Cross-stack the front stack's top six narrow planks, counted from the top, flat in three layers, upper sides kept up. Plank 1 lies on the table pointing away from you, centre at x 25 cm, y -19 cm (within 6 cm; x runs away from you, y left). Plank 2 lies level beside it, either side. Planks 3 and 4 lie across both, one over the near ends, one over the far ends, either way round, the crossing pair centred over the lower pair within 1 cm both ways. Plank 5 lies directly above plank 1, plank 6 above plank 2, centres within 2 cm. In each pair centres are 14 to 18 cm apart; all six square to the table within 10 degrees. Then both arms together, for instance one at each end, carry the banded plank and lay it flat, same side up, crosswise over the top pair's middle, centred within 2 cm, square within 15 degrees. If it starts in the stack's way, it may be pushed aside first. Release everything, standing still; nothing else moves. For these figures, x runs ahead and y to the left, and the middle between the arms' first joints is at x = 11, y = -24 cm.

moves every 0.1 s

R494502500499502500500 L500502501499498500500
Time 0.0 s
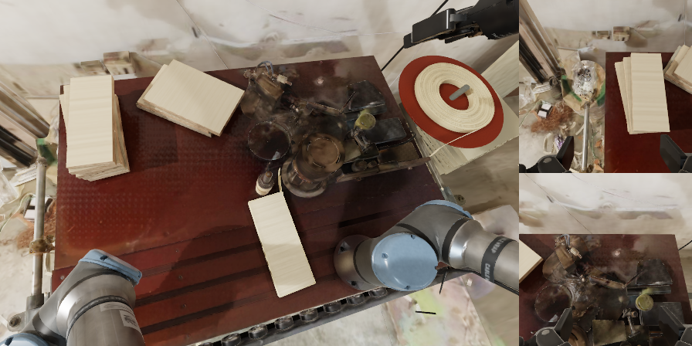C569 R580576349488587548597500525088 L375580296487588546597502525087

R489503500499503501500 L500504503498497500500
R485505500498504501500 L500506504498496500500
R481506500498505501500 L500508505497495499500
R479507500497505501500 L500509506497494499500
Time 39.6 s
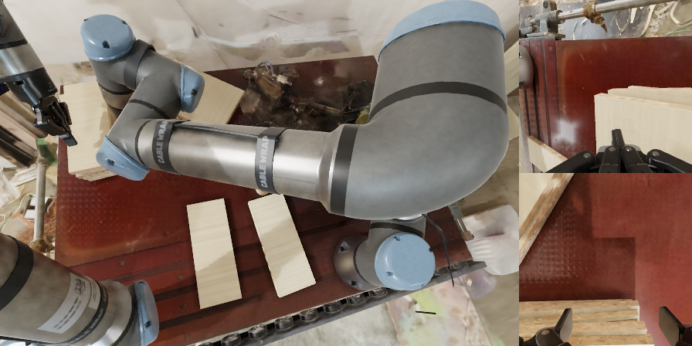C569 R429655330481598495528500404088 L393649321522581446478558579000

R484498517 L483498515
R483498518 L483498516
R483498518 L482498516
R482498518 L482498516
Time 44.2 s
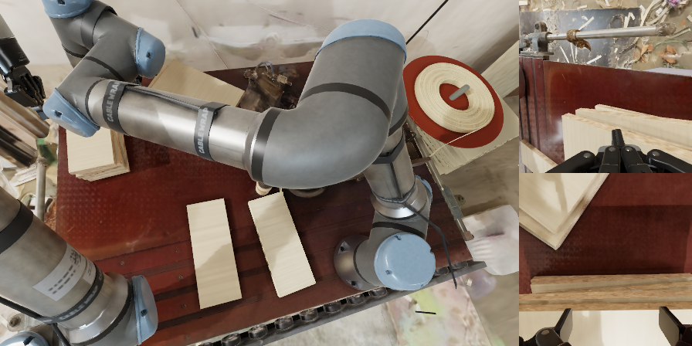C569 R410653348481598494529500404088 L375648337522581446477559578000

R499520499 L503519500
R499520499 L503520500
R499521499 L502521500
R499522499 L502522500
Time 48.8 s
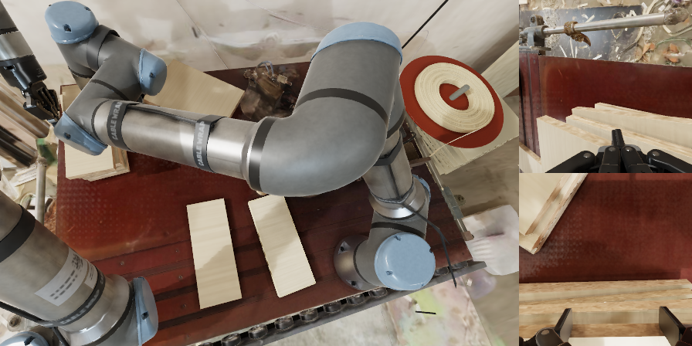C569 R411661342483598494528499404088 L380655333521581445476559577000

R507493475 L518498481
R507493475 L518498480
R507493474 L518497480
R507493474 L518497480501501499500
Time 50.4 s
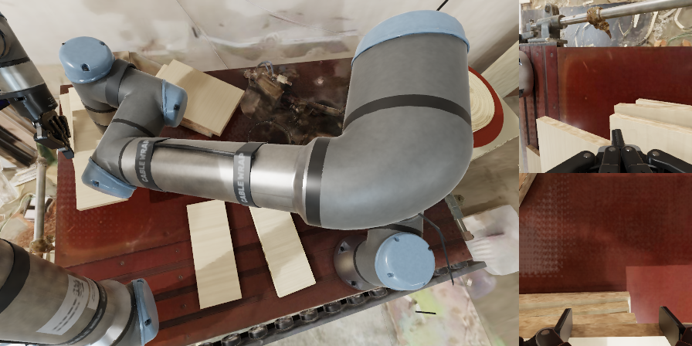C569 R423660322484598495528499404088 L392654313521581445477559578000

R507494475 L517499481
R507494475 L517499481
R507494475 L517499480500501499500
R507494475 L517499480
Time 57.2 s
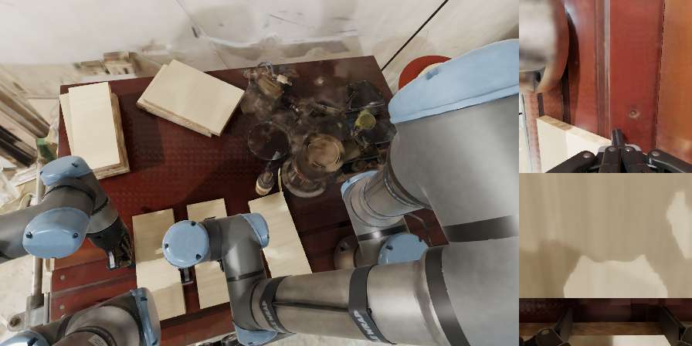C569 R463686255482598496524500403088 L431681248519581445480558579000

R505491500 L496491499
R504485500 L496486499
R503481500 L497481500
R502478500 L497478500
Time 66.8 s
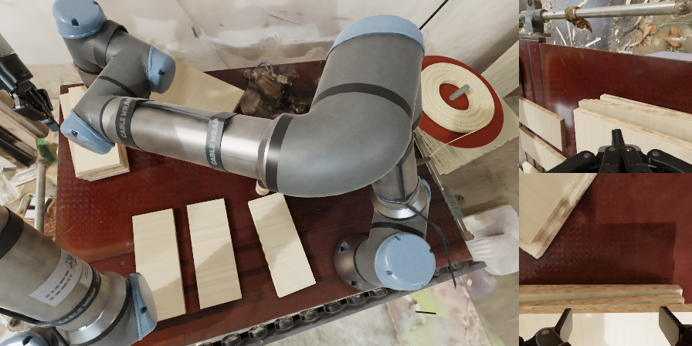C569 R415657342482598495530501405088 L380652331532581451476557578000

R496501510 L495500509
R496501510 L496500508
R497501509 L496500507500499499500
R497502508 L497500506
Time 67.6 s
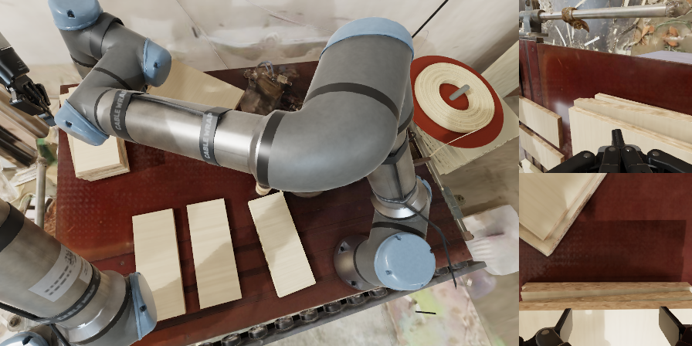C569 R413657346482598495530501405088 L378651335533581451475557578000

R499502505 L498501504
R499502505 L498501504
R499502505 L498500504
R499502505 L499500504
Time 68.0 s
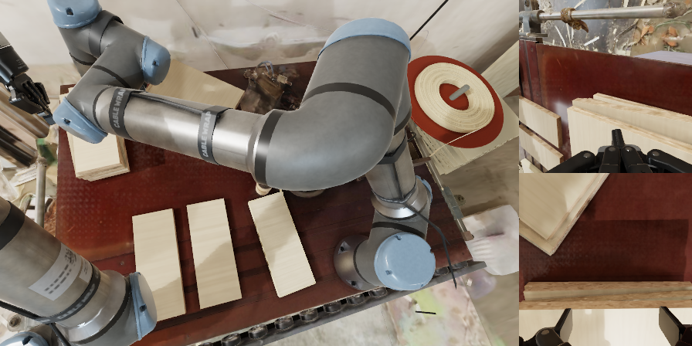C569 R412656347482598495530501405088 L377651336533581451475557578000

R499502505 L499500504
R499502505 L499501503
R499502505 L499501503
R499502505499499500500 L499501503
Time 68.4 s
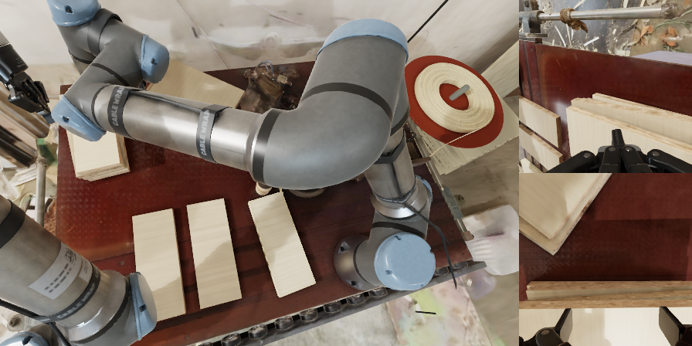C569 R412656348482598495530501405088 L377651337533581451475557578000

R499502504 L499501504
R500502504 L499501503
R500502503 L499501502
R501502502
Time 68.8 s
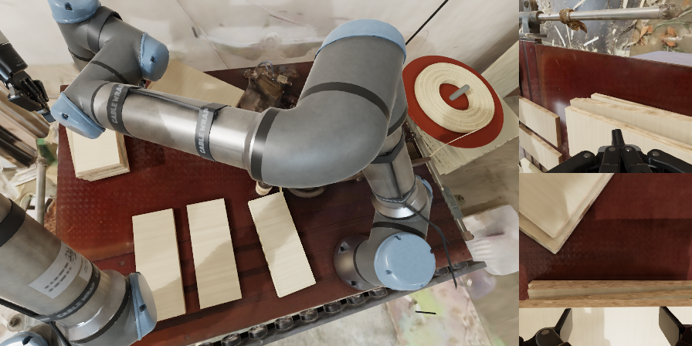C569 R411656348482598494531500405088 L377651337533581451475557578000

R501503501
R501503501
R501503501
R501502501
hold
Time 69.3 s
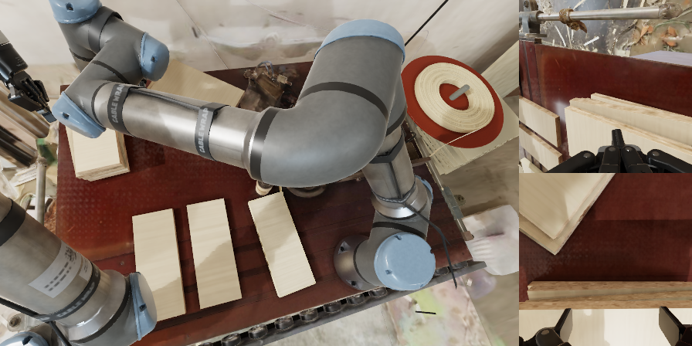C569 R412657349482598494531500405088 L377651338533581451475558578000

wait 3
R499505500 L501506500
R499511500 L501512500
R498517500 L502517501
R498520499 L502520501
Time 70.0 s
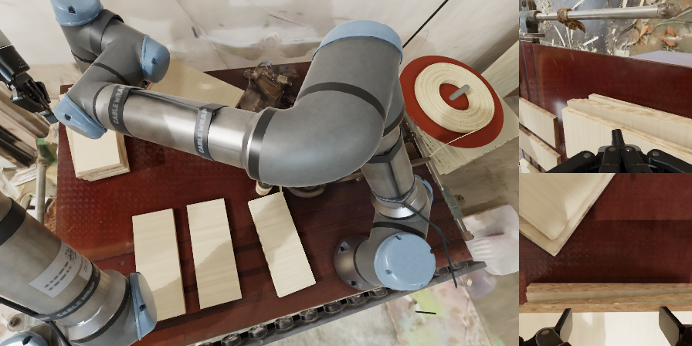C569 R411659349482598494531500405088 L377653338533581451475557578000

R498523499 L502522501
R498524499 L503524501
R498524499 L503524500
R499523499 L503523500
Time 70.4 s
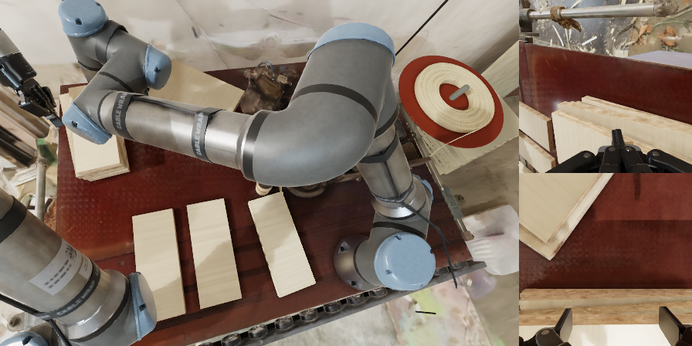C569 R411664349482598494531500405088 L377659338533581451475557578000

R499518499 L502518500
R499515498 L502516500
R499514498 L502514500
R498510498 L502511500
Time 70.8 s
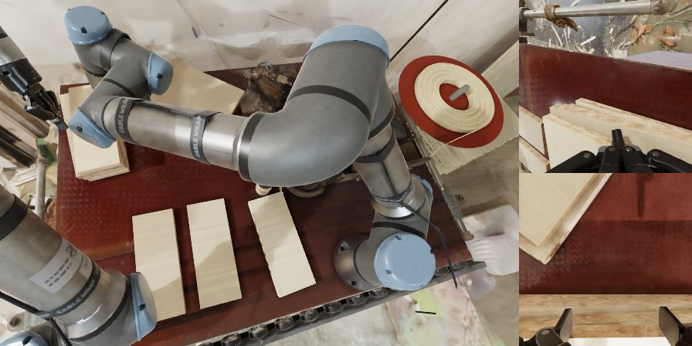C569 R411668349482598494531500405088 L377663338533581451475557578000

R498508498 L503508500
R497505498 L503505500
R497503498 L504503501
R496502498 L504502501
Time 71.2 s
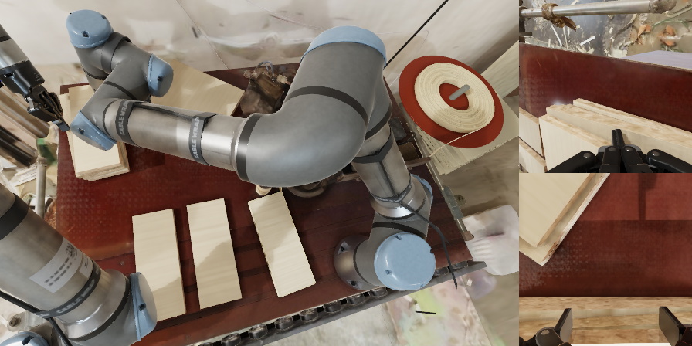C569 R411670349482598494531500405088 L377664338533581451475557578000

R496500498 L505501501
R495499498 L505501501
R494499497 L506501501
R493498496 L507501501
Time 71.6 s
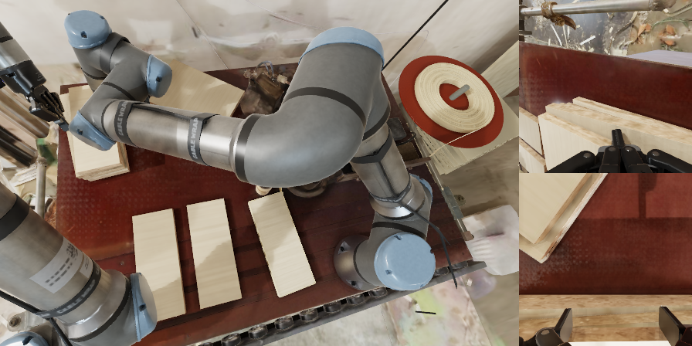C569 R410670349482598494531500405088 L378664338534581451475557578000

R492497495 L507501502
R493497495 L507500502
R493496495 L507500501
R494493495 L506496501
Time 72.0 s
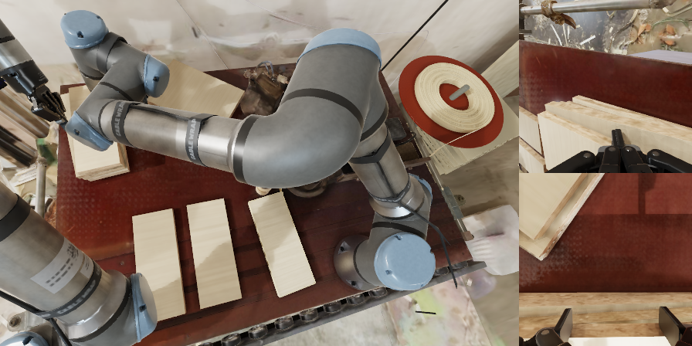C569 R409670348483598494531500405088 L379664339533581451475557578000

R494490495 L506493501
R494484495 L506487501
R494479496 L506481501
R494478496 L506481501
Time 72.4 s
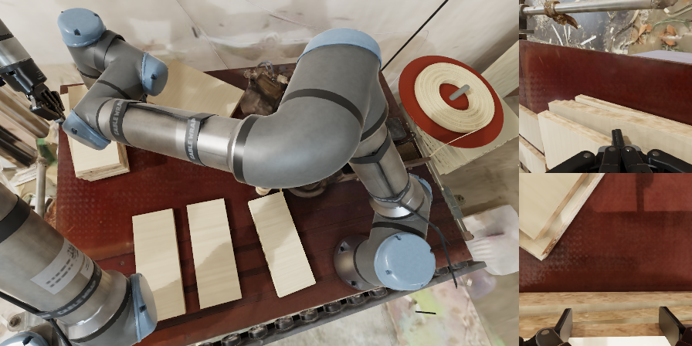C569 R409668348483598494530499405088 L379662338533581451475558578000

R493480496 L505485502
R493484496 L505490501
R493488496 L505493501
R493490496 L505496501
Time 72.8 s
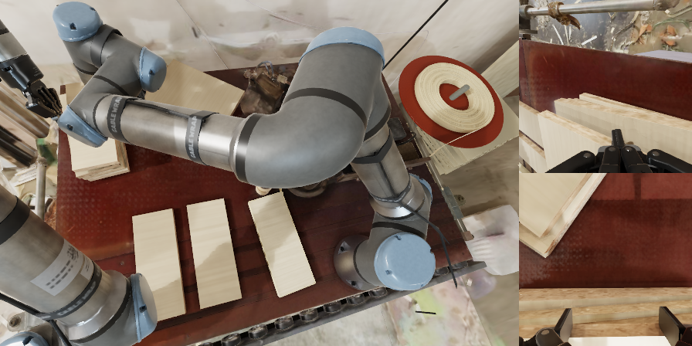C569 R409666348484598494530499405088 L379660338533581451475558578000

R494492496 L505497501
R494492496 L506497501
R494492496 L506498501
R494493496 L506498501
R494493496 L506498501
R494493496 L506498501
R494493496 L506498501
R494493496 L506498501
R494493496 L506498501
R494493496 L506498501
R494493496 L506498501
R497493491501502502500 L508498498501501499500
R500493486501503502500 L511498495501503499500
R503493481501505502500 L513499492501505499500
R505494478500506502500 L515499489500507499500
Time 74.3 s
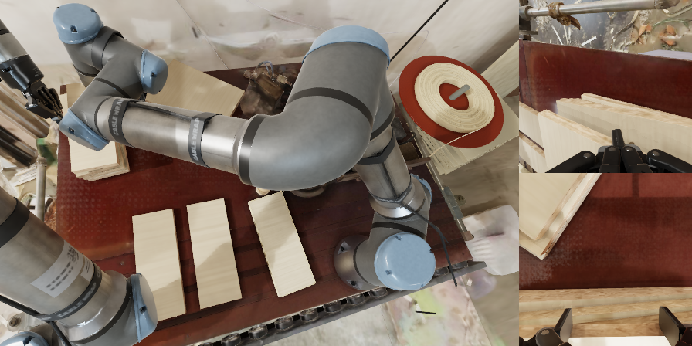C569 R411665346483598495528500404088 L380659337532581451476557579000

R506494476500507502500 L516499488500508500500
R506494477500506502500 L516499488500507500500
R506494476500507502500 L516499488500507500500
R507494476500507502500 L517500488500507499500
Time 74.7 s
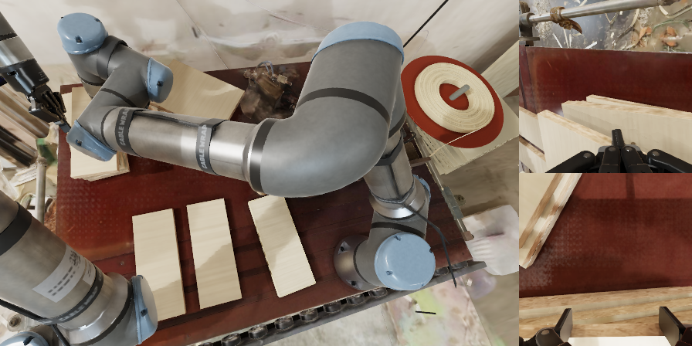C569 R413665342483598495522499403088 L382659334529581449481557580000

R507494476500507502500 L517500488500508499500
R507494476501507502500 L517500487500508499500
R507493476501507502500 L517499487500508499500
R506493477501506502500 L517499488500507499500
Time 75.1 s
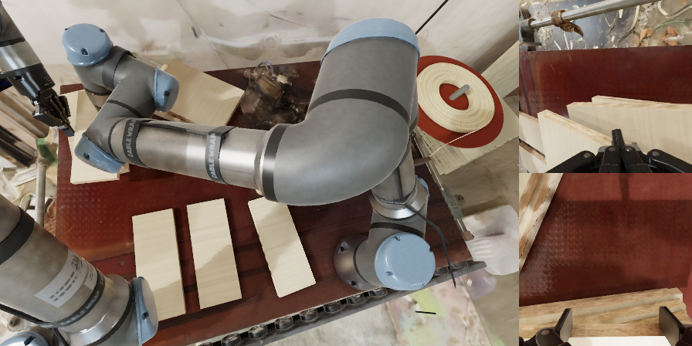C569 R417665337483598497516500401088 L385659331526581447486557581000

R506493477500507502500 L517499488500507499500
R506493477500507502500 L517499487500507499500
R506494476500507502500 L517500487500508500500
R507494476500507502500 L518500487500508500500
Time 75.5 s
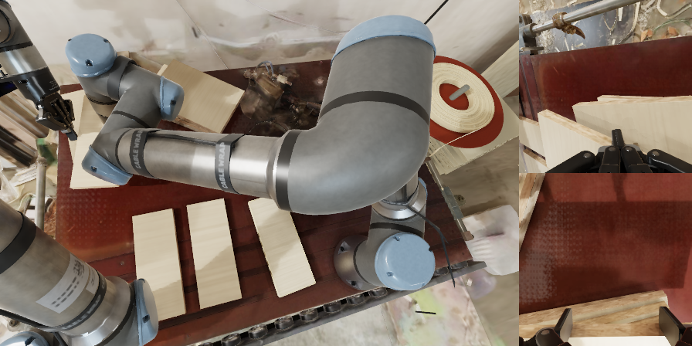C569 R419665332483598498510500401088 L388659328523581446491557581000

R507494476500507502500 L518500486500508500500
R506494477501507502500 L517500487500507499500
R506493477501507502500 L517500487500507499500
R506493477501507502500 L517500487500508499500
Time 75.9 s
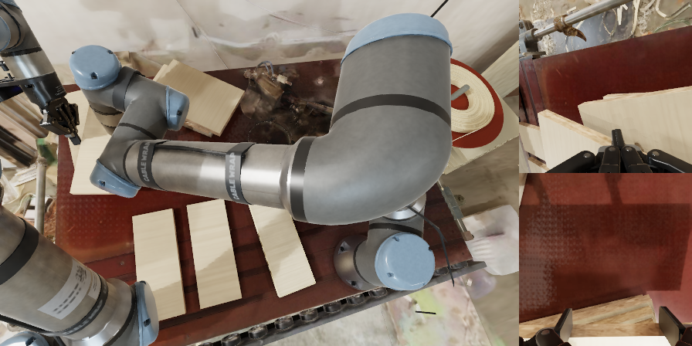C569 R422665327483599499504500400088 L390660325519581444496557582000

R506494477500507502500 L518500487500508499500
R507494477500507502500 L518500486500508499500
R507494477500507502500 L518500486500508499500
R506494478500507502500 L518499487500507499500
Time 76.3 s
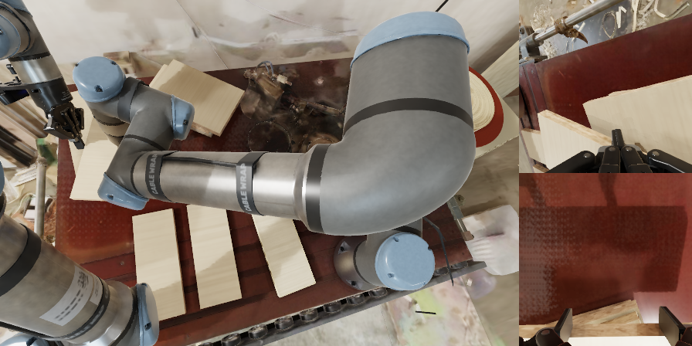C569 R425665322483599500498500400088 L393660322516581443501557582000

R506494478501507502500 L518499487500507499500
R506494478501507502500 L518500486500508500500
R506494477501507502500 L518500486500508500500
R506494477501507502500 L518500485500508500500
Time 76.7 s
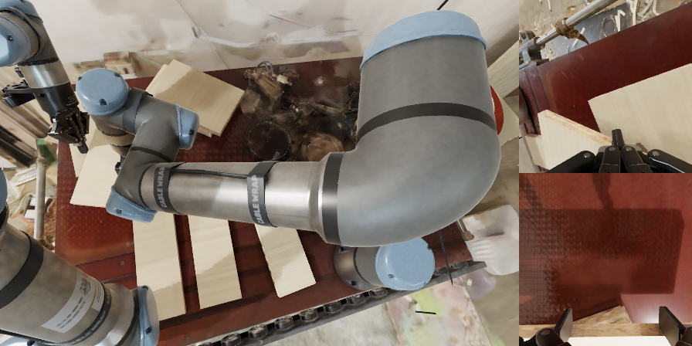C569 R428665317483599502492500400088 L396660319512581442506557582000

R506494477500507502500 L519500485500508499500
R506494478500507503500 L518500486500507499500
R506494478500507503500 L518500486500507499500
R506494478500507503500 L519500486500508499500
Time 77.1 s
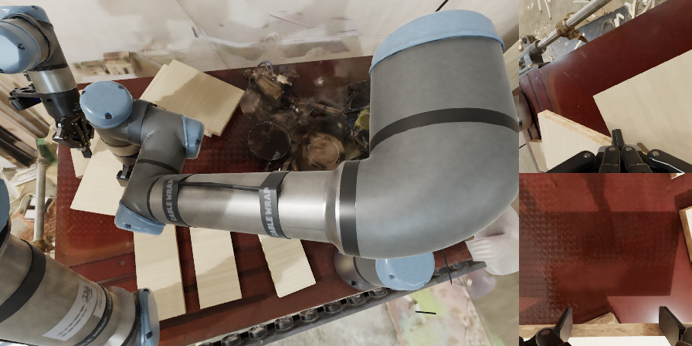C569 R431666312483599502486500401088 L399660316509581442511557581000

R506495478501507502500 L519500486500508499500
R506495477501508502500 L519501485500508499500
R506495477501508502500 L519501485500508499500
R505495478500507502500 L518501485499507499500
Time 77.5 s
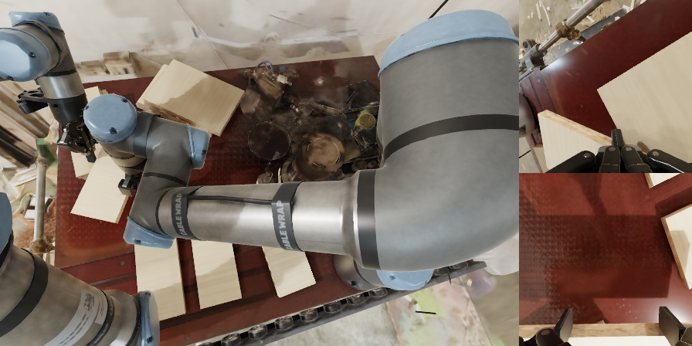C569 R434666307484599504479500402088 L402660313505581442517557581000

R506495478500507502500 L519501485499507499500
R506495479500507502500 L519500485499508500500
R506495478500507502500 L519501485500508500500
R506495478501508502500 L520501484500508500500
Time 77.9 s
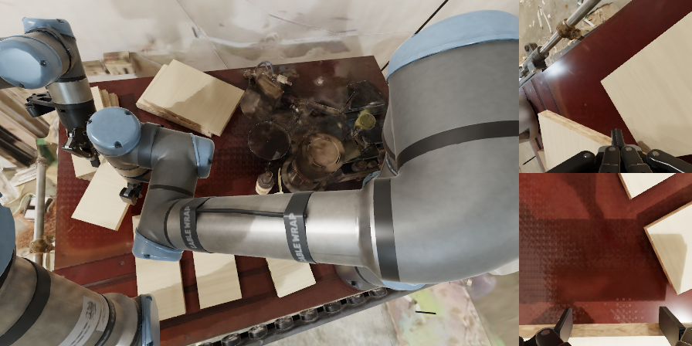C569 R436666302484599504474500403088 L405660310502581441521557579000

R506495478501508502500 L520501484500508499500
R505495479501507502500 L519501485500507499500
R505495479501507503500 L519501485500508499500
R506495479500507503500 L519501484499508499500
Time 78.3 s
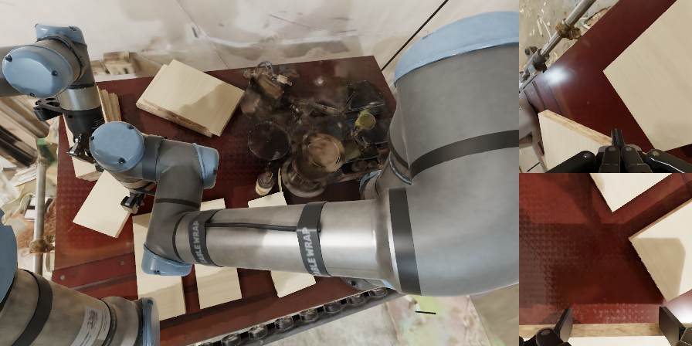C569 R439666297484599506467501405088 L408661307497581441526557578000

R506496478500508503500 L520501484499508499500
R506496478500508502500 L520501483499508499500
R506496478500508502500 L520502483500508499500
R505496479501508502500 L519502484500507499500
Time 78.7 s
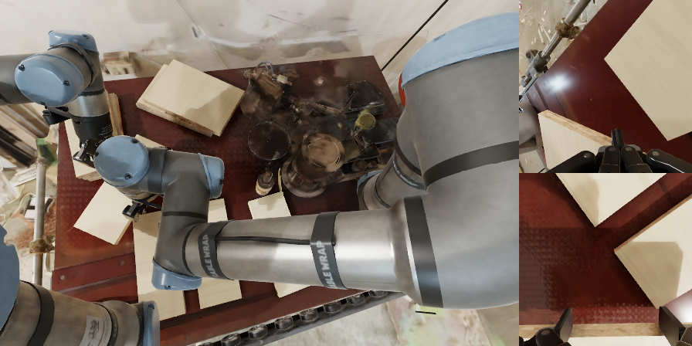C569 R442666292485599507461500408088 L412661304494581441531557576000

R505497479501507502500 L519502484500508499500
R506497479501508502500 L520502484500508499500
R506497479501508502500 L520502483499508500500
R506497479500508502500 L521502483499508500500
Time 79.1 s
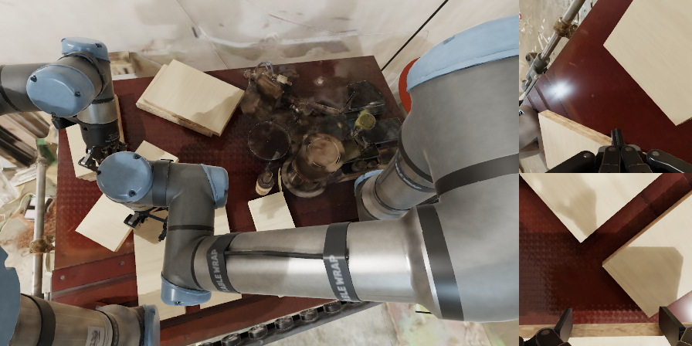C569 R444667286485599508455501410088 L415662301490581442536557574000

R506497478500508502500 L521503482499508500500
R506497480500507502500 L520503483500507499500
R505497480501507503500 L520503483500508499500
R505498480501508503500 L520503483500508499500
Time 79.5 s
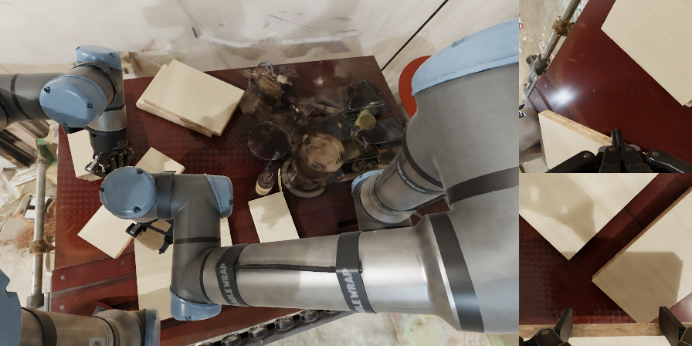C569 R447668281486599509450501413088 L419662297486581443541557571000

R505498479501508503500 L520503482500508499500
R506498479501508502500 L521503482499508499500
R506498479501508502500 L521503481499508499500
R506498480500508502500 L520503482499508499500
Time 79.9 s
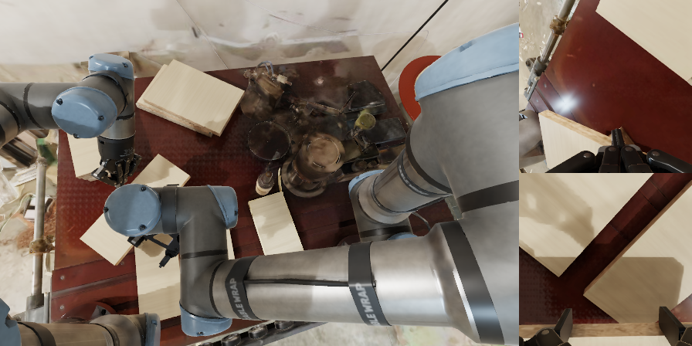C569 R449668276486598510444501417088 L422663294482581444545557568000

R506498480500508502500 L520503482499508499500
R506499480500508502500 L521504482499508500500
R506499480501508502500 L521504481500508500500
R507499479501508502500 L521504481500508500500
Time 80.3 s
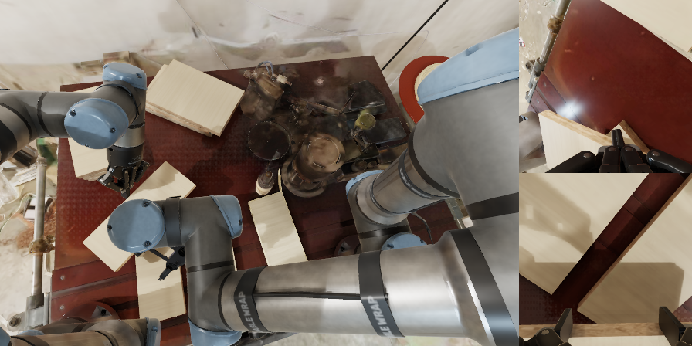C569 R452669271487598511439501421088 L426664291479581445550557565000

R507499479501508502500 L521504480500508499500
R506499481501508502500 L520503481499508499500
R506499481500508502500 L520503481499508499500
R506500481500508501500 L521504481499508499500
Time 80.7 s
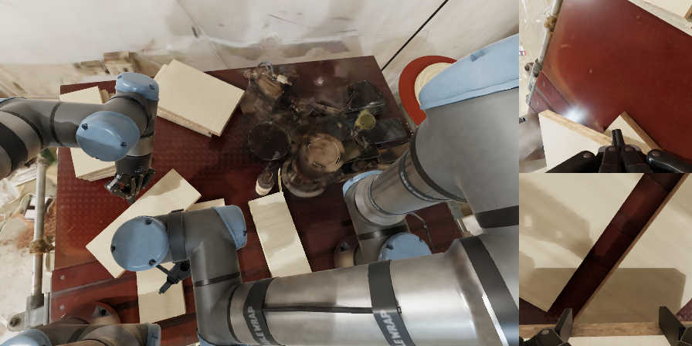C569 R454670266487598512434501425088 L429665287475581447554557562000

R507500480501508501500 L521504480499508499500
R507500480501508501500 L521504480499508500500
R507500479501508501500 L522504479500508500500
R507500481501508502500 L521504480500508500500
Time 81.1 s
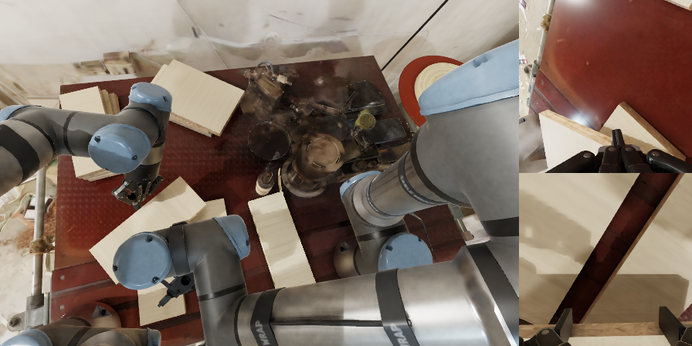C569 R456671261488598513429501429088 L433665284471581448558557558000

R507500481501508502500 L520504480500508499500
R506500481501508502500 L520504480499508499500
R507500481501508502500 L521504479499508499500
R507501480501509501500 L521504479499508500500
